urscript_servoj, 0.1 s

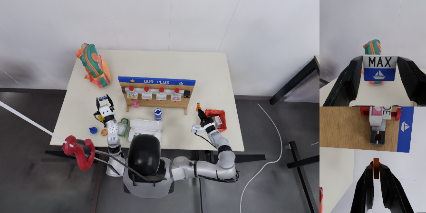R joints -58 -115 82 -9 -1 -25 -38, 313 -250 217, 90 42 -8, 5 7 100, 7. L joints -28 14 17 -42 -7 47 20, 346 271 258, 88 41 23, 42 -91 0, 47. Camera -107 -45 1069, 46 1 -89, 4 -100 1
servoj([-1.0041, -2.0076, 1.4324, -0.1566, -0.0095, -0.4450, -0.6593]) # right
rq_move(234) # right
servoj([-0.4848, 0.2492, 0.3047, -0.7346, -0.1135, 0.8132, 0.3437]) # left
rq_move(107) # left

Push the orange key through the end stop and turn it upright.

servoj([-1.0240, -1.9510, 1.4137, -0.2358, 0.0152, -0.3218, -0.6693]) # right
rq_move(255) # right
rq_move(248) # left
